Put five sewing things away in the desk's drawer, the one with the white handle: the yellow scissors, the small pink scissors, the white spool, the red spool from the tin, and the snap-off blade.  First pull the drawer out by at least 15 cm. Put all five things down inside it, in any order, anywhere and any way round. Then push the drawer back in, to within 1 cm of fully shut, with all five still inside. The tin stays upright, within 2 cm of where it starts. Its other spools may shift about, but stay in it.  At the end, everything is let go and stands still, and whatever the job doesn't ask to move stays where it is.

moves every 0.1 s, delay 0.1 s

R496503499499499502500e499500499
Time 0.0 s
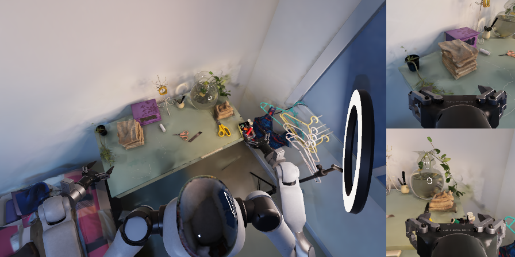C563 R577739366464527589593499538102e609744213 L382738318523556580597498474102e402707177

R485511495497497508500e498500497
R471521490493495517500e496499494
R461530484490494524500e494498491
R455533479487494529500e492497488
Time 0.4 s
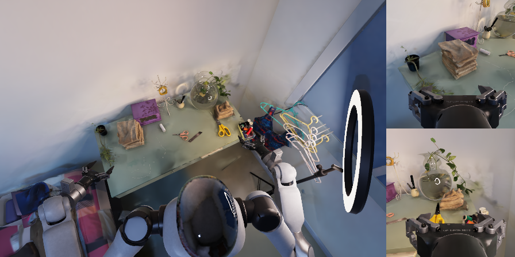C563 R568743364455525586589517542102e608744212 L382738318523556580597498474102e402707177

R452535475485494534500e491497487
R453534474483496538500e490497486
R457535473481499539500e490496486
R462534473480501538500e490495485
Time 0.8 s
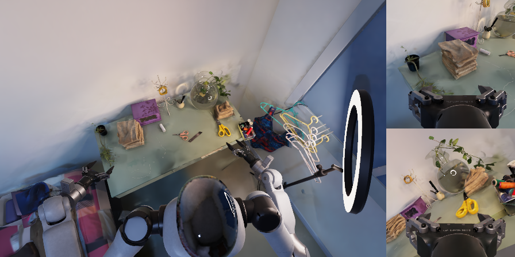C563 R549755355439512578564566540102e604743207 L382738318523556580597498474102e402707177

R468534474480503537500e490495486
R475535476480505533500e490495486
R479535477480506528500e491495487
R484531480483506523500e492495489
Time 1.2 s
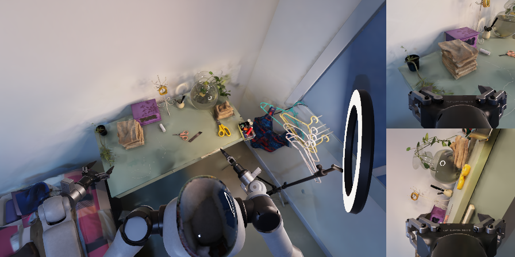C563 R537767346440500580521596516102e600741202 L382738318523556580597498474102e402707177

R488526484487505516500e494497492
R493517490492503509500e497498496
R496507495497501504500e499499498
R499503498
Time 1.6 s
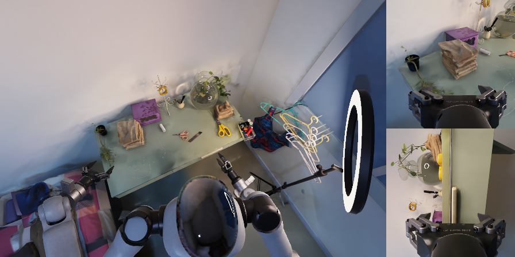C563 R533776341445500584501600500102e598740199 L382738318523556580597498474102e402707177

hold
hold
hold
hold
R494499508500500500460
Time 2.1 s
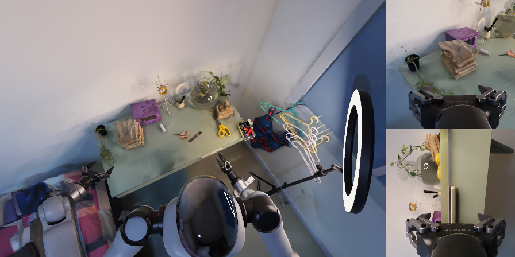C563 R533776341445500584500600500102e598740199 L382738318523556580597498474102e402707177

R488497517500500500460
R492496514500500500460
R497497505500500500460
R499499501500500500460
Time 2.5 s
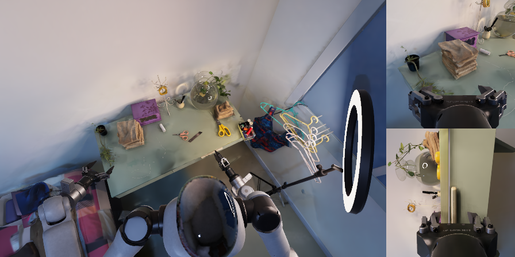C563 R530776345445501584501600500055e597744202 L382738318523556580597498474102e402707177

R500499500500500500460
R500499500500500500467
R500499501500500500481
R500498501500500500488
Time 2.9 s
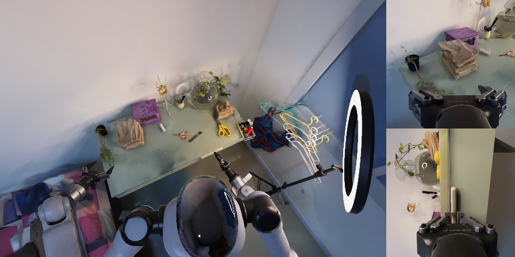C563 R530776345445501584501600499012e597743201 L382738318523556580597498474102e402707177

R500499500500500500488
R500499500501500500488
R507499487
R514499474
R517499466
R511499480
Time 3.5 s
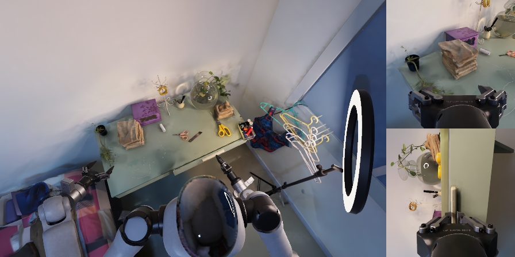C563 R533776338445500584500600500012e598738198 L382738318523556580597498474102e402707177

R511499480
R514499473
R517499466
R510499480
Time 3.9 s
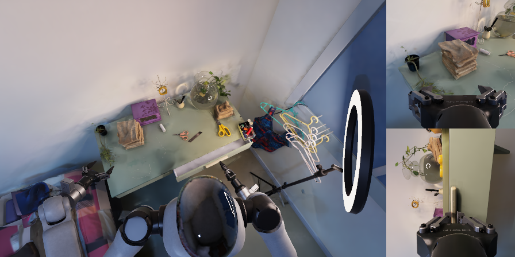C563 R538776328445500584500600500012e600729192 L382738318523556580597498474102e402707177

R510499480
R514499473
R516499468
R511499479
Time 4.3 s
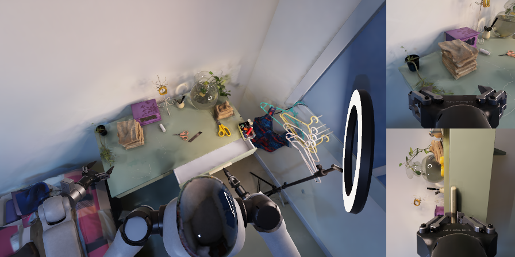C563 R543776318446500584501600500012e602720188 L382738318523556580597498474102e402707177

R508499484
R508499484
R508499484
R507499486
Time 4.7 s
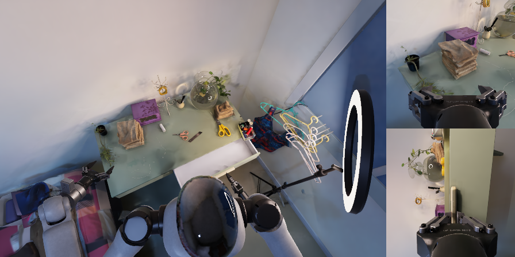C563 R546776312446501584501600500012e603714186 L382738318523556580597498474102e402707177

R505499489
R504499491
R504499492
R504499492
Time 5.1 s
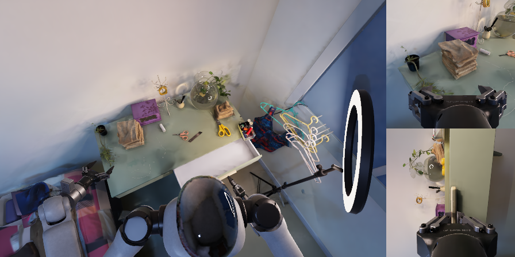C563 R548776307446501584501600500012e603711185 L382738318523556580597498474102e402707177

R504499492
R504499492
R502499495
R501499498
